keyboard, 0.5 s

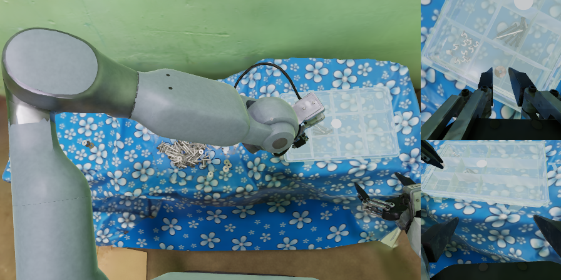R 334 767 146, -20 59 78, 97 3 23, 101. L 165 779 278, 35 90 27, 48 8 -87, 22. Camera 873, -9 95 31, 100 9 0

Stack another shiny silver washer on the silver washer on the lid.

L> a25 r26 s1 e1 z4
